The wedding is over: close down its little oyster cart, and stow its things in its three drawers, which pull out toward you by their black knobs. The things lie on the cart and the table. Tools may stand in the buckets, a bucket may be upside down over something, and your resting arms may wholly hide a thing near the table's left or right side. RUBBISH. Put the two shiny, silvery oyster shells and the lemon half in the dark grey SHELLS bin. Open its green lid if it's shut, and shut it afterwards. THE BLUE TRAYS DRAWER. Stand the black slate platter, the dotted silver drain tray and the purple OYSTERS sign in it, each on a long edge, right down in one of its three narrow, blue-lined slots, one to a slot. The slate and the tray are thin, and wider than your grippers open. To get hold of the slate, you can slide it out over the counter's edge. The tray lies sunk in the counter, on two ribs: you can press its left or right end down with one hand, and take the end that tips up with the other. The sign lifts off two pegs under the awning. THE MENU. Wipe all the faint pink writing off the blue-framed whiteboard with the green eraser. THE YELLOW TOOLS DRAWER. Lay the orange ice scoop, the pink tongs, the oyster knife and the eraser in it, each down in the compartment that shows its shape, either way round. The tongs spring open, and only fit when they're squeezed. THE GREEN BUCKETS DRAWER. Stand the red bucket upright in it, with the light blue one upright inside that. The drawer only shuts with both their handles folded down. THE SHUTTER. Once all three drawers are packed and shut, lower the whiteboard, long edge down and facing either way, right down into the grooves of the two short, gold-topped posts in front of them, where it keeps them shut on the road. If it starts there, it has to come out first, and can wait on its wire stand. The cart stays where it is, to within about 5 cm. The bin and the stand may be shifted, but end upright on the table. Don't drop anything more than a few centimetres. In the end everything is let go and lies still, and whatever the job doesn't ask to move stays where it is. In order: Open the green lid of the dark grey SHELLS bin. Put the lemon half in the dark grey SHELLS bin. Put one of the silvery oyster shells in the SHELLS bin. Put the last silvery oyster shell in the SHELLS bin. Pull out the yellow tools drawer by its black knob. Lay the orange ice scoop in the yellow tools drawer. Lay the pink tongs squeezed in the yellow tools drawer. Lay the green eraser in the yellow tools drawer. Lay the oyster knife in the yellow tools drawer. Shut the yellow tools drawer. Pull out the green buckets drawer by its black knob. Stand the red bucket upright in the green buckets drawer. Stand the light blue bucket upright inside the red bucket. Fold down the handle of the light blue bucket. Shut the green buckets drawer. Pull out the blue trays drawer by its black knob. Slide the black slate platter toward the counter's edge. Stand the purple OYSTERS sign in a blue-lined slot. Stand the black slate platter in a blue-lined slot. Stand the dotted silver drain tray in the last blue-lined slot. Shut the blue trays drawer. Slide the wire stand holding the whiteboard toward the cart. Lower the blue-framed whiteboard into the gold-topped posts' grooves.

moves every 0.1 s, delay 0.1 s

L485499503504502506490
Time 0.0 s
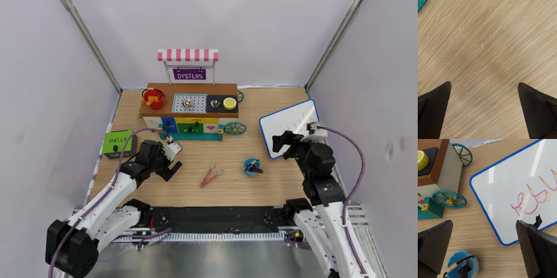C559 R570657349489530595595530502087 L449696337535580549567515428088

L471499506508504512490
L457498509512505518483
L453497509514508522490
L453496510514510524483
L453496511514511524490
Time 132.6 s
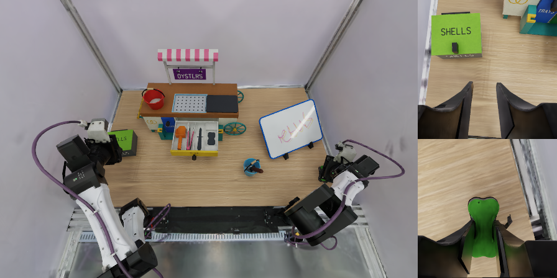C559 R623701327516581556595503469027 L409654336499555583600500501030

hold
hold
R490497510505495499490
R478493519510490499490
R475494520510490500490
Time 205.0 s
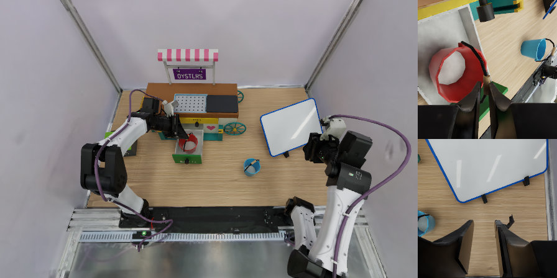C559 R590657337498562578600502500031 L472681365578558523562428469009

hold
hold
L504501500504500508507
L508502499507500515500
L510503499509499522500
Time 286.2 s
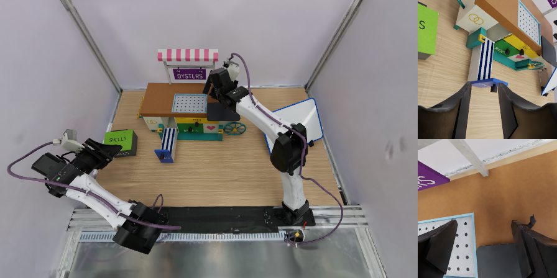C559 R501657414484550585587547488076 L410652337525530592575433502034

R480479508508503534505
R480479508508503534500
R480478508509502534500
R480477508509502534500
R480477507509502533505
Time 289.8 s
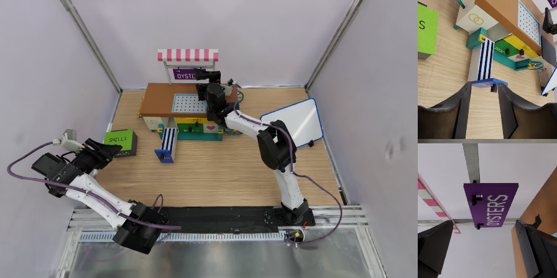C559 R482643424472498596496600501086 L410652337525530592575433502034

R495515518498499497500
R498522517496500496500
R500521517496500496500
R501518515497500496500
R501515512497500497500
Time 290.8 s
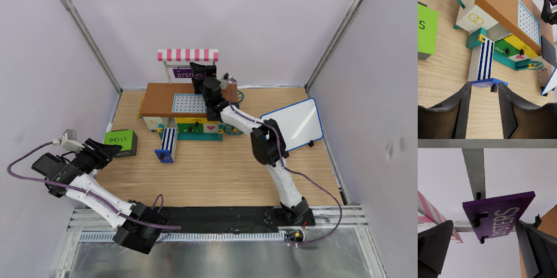C559 R478642433470494595495600504086 L410652337524530592575433502034

R504516506496501497500
R504515505497501497500
R504514505497501497500
R504514505497501497500
R504513505497501497500
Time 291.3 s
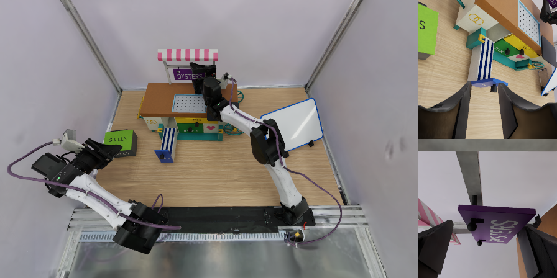C559 R478644433470496595496600503086 L410652337524530592575433502034

R503510503498501498500
R501505501
hold
hold
hold
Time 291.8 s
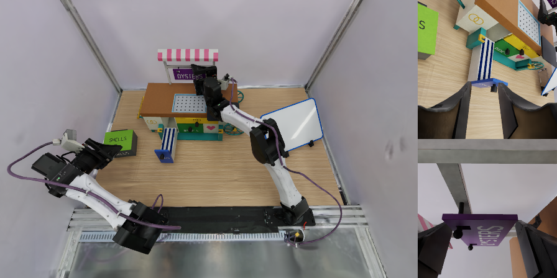C559 R479647435471499596498600501086 L410652337524530592575433502034

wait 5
R500499500500500500460
R500499500500499500460
R500499500500500500460
R500503499499500499460
R500502499499500500460
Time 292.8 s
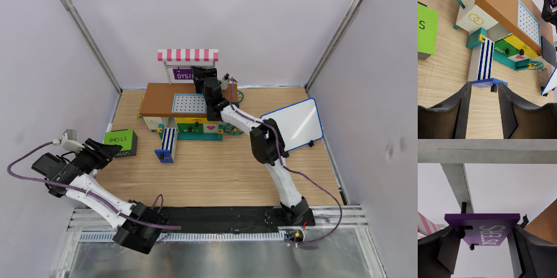C559 R479646435471498596498600501060 L410652337524530592575433502034

R501501500499500500460
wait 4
R499503499495500500490
R498505499491500500490
R497507498487500500490
R498509498484500500490
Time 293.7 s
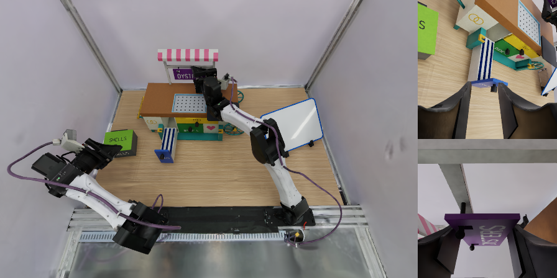C559 R479647435471502596497600497060 L410652337524530592575433502034

R499511497483500500490
R499512495482500500490
R499513494482500500490
R499513494483500500490
R498513494486500500490
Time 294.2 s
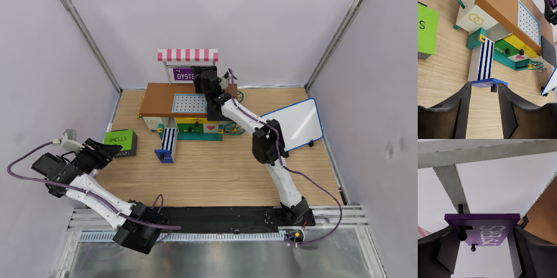C559 R479647434471517594497598482060 L410652337524530592575433502034

R498513494489500500490
R497513495492500500490
R496513495494499500490
R496512494495499499490
R496512493496499499490
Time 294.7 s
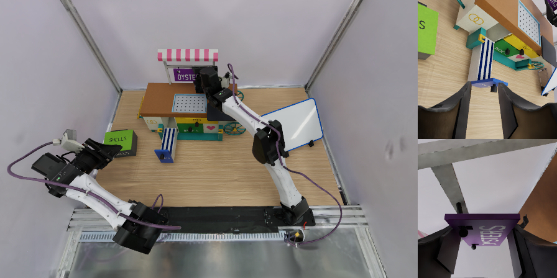C559 R479648433471524593496596474060 L410652337524530592575433502034

R496511492496499499490
R496511490496499499490
R496509489496499499490
R496508488496499499490
R496507487495499498490
R496506486496499498490
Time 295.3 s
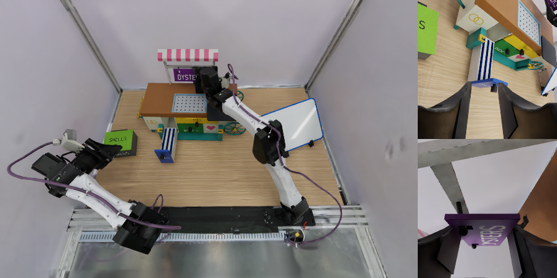C559 R479647432471524593495596474060 L410652337524530592575433502034

R496506487496499498490
R496506487496499498490
R496506487495499498490
R496506487495499498490
R496506487495499498490
R496506487495499498490
R497506487495499498490
R497506487495499498490
R496506487495499497490
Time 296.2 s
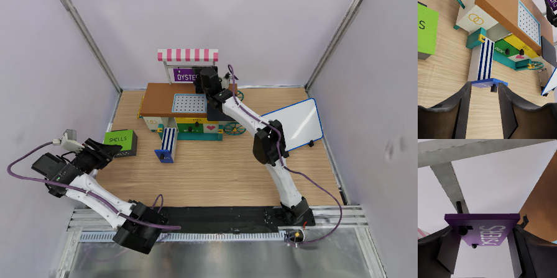C559 R479647433471523593494597474060 L410652337524530592575433502034

R497506487495499497490
R497506487495499497490
R497506487495499497490
R497506487495499498490
R496506490495499497490
R496505493495499497490
R496504495495499497490
R495503498495499497490
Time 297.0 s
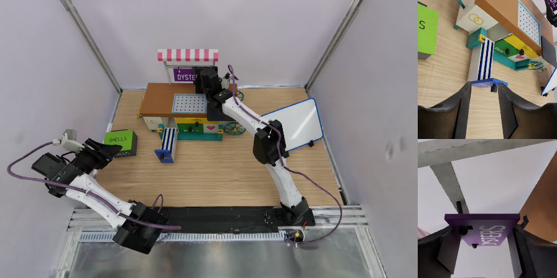C559 R479647433471523593494596474060 L410652337524530592575433502034

R495502500497499497490
R495501502500499498490
R495500504505499499490
R495499505510499499490
R495499506514499499490
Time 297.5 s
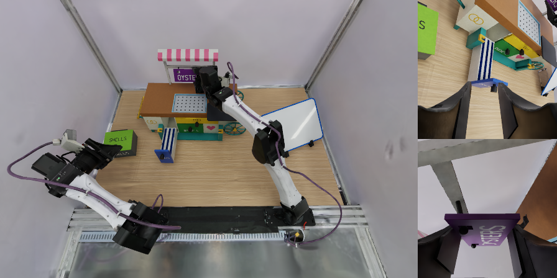C559 R479648432471526592496596472060 L410652337524530592575433502034

R495498506517499499490
R497497505516500498490
R498497505516500498490
R498497505516500498490
R499496505517500498490
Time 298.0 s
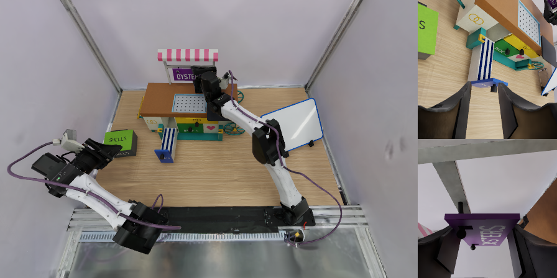C559 R478647434470509595497599489060 L410652337524530592575433502034

R499496504513500499490
R499497503510500499490
R499498503507500499490
R499498503506500500490
R499498503505500501490
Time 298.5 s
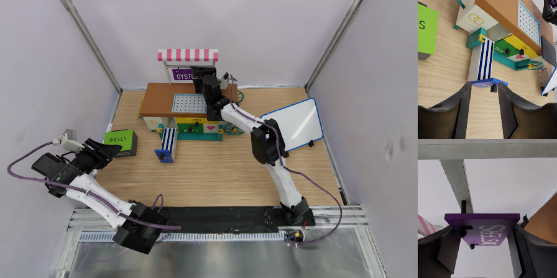C559 R478646434470503595499600496060 L410652337524530592575433502034

R499499503505500501490
R499499503504500501490
R499499503503500501490
R500499502
hold
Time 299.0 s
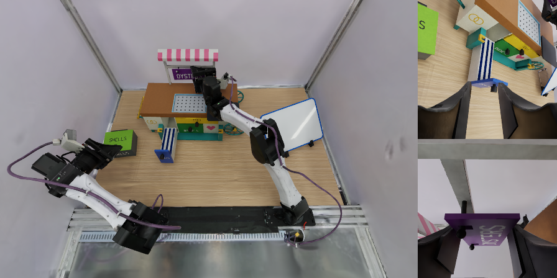C559 R478646435470500595499600500060 L410652337524530592575433502034

hold
hold
R501499501500500501516
R500499501500500501516
R500499500500500501515
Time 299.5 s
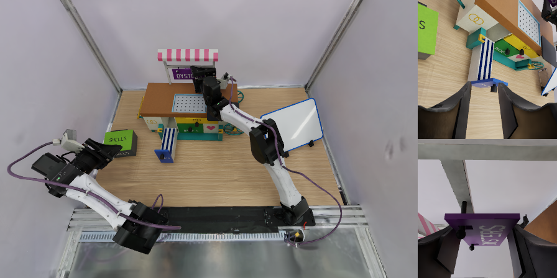C559 R478646435470499595498600501073 L410652337524530592575433502034

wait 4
R500501500
R500502499
hold
hold
R501502500
R501502500
R501502500500500500460
R500502499500500500460
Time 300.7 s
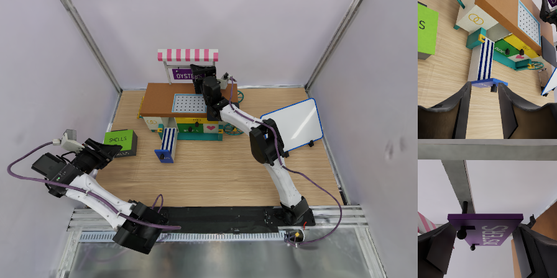C559 R478646435470498595498600501069 L410652337524530592575433502034

R500502499500500499460
R500500499500500499460
R500500500499501499460
R500500500499500499460
hold
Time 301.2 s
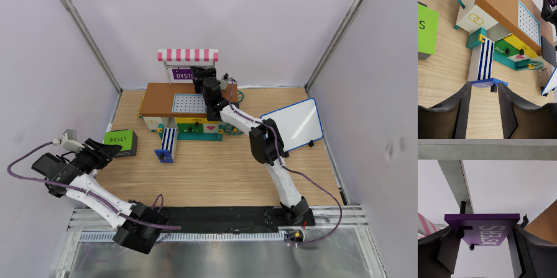C559 R478646435470498595497600501060 L410652337524530592574433502034

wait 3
R500502499495500499490
R499504498491500499490
R499506497487500499490
R499508496484500499490
R499510495482500499490
R499511493481500499490
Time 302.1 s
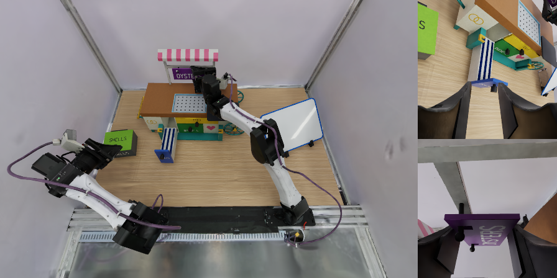C559 R478647435471506595497600493060 L410652337524530592574433502034

R499512492482500499490
R498512491483500499490
R498512491486499499490
R497513491488499499490
R496512492492499499490
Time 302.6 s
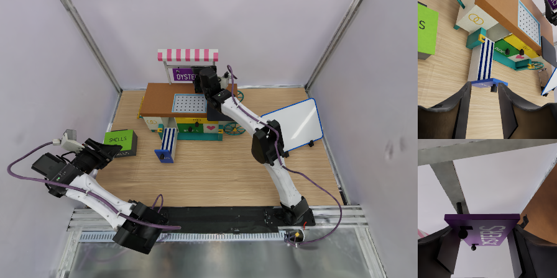C559 R478647434471522593496597476060 L410652337524530592574433502034

R496512492493499499490
R496511491495499499490
R496511490495499499490
R496511489495499498490
R496510487495499498490
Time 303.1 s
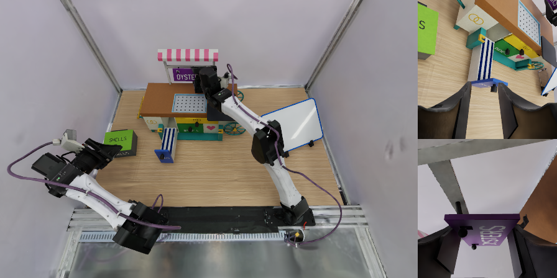C559 R478647433471523593495597474060 L410652337524530592574433502034

R496509486495499498490
R496507486495499498490
R496506486495499498490
R496505485495499498490
R496505485495499498490
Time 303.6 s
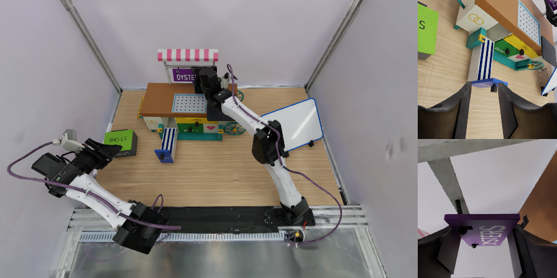C559 R478647433470523593495596474060 L410652337524530592574433502034

R496505485495499497490
R496506485495499497490
R495506486495499497490
R495506486495499497490
R495506486496499497490
R495506487496499498490
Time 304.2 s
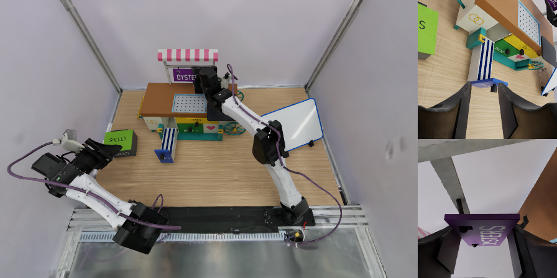C559 R479647432471524593495596473060 L410652337524530592574433502034

R496507491497499498490
R499505499
R505488508504501503490
R506479512506502506490
R506479512507502506490
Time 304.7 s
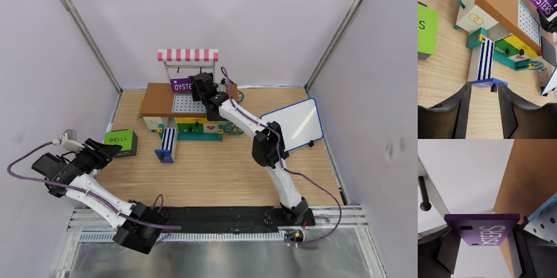C559 R475654425470535589503593464060 L410652337524530592574433502034

R504479511506501506490
R501481508506501505490
R498484504505500504490
R496488501504500503490
R496491500
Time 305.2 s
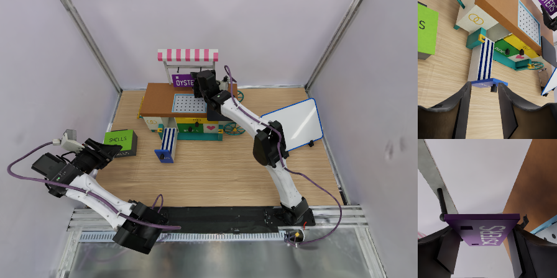C559 R477651428471530591499595468060 L410652337524530592574433502034

R497495499
R499498499
R500503500
R501505500
R501505500
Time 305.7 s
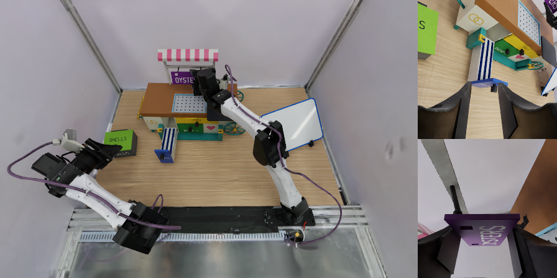C559 R477648429470527592497596471060 L410652337524530592574433502034

R500505500
R500504500
R501505500
R501504500
R501504500
R501504500
R501502492
R500500485
R500499480
R499491481
R499476481503499502490
R501468483504500504490
R503471484504500503490
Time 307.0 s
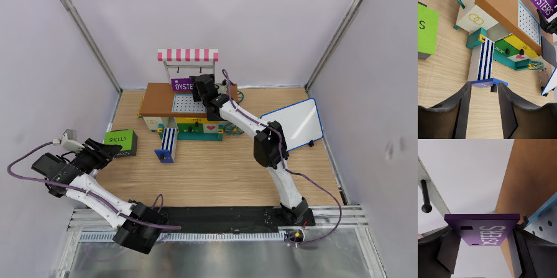C559 R476654425471532590500594467060 L410652337524530592574433502034

R502474484503500503490
R501479484503500502490
R501482484503500502490
R501483485503500502490
R501481488503500503490
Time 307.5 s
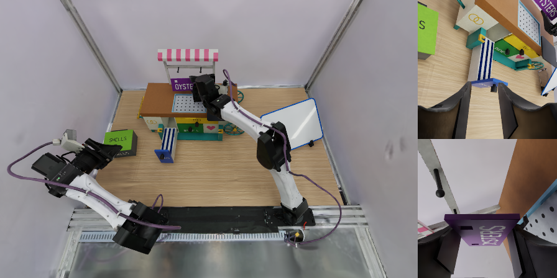C559 R477651421471532590500594467060 L410652337524530592574433502034

R501480491503500503490
R502480493503500503490
R502481493503500502490
R502481493503500502490
R502481493503500502490
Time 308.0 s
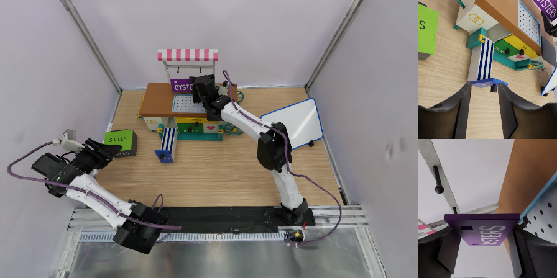C559 R477651420471531591499594467060 L410652337524530592574433502034

R501482494503500502490
R500487496502500502490
R499496498
R499505500
R499510501
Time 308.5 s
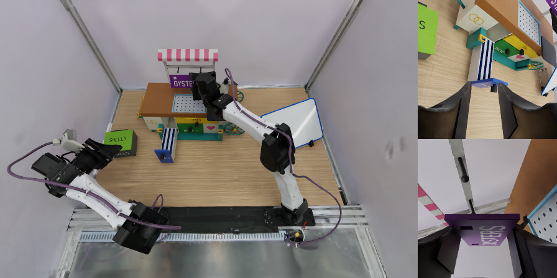C559 R477644418470527592497596471060 L410652337524530592574433502034

R500509501
R499507501
R499507501
R499506501
R499506501
R499506501
R500505501
R498505486500493499490
R497505471500488498490
